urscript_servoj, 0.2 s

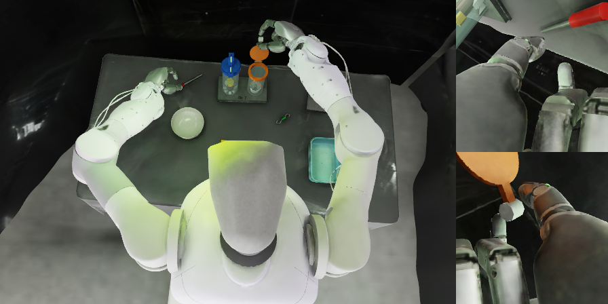R joints 88 -20 -5 43 -59 2 1, 695 -48 246, 18 68 -71, -98 19 -7, 30, tips -48 -75 199, -45 -113 199, -25 -78 96, -5 -81 91, 14 -87 81. L joints 84 -44 -27 65 -49 -18 -8, 611 255 72, 28 -48 -83, 85 53 -3, 25, tips -45 78 195, -45 110 195, -26 76 99, -5 79 94, 13 84 83. Camera -35 50 1285, 29 0 -96, 4 -100 1
servoj([1.5320, -0.3478, -0.0874, 0.7534, -1.0215, 0.0403, 0.0222]) # right
rq_move(174) # right
set_thumb([-0.048, -0.075, 0.199]) # right
set_index([-0.045, -0.113, 0.199]) # right
set_middle([-0.025, -0.078, 0.096]) # right
set_ring([-0.005, -0.081, 0.091]) # right
set_little([0.014, -0.087, 0.081]) # right
servoj([1.4633, -0.7704, -0.4732, 1.1296, -0.8622, -0.3085, -0.1316]) # left
rq_move(188) # left
set_thumb([-0.045, 0.078, 0.195]) # left
set_index([-0.045, 0.110, 0.195]) # left
set_middle([-0.026, 0.076, 0.099]) # left
set_ring([-0.005, 0.079, 0.094]) # left
set_little([0.013, 0.084, 0.083]) # left

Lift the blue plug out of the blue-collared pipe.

rq_move(167) # right
set_thumb([-0.047, -0.075, 0.199]) # right
set_index([-0.045, -0.113, 0.198]) # right
servoj([1.4876, -0.7773, -0.4220, 1.1429, -0.8283, -0.2299, 0.0242]) # left
rq_move(166) # left
set_thumb([-0.046, 0.076, 0.196]) # left
set_index([-0.045, 0.112, 0.196]) # left
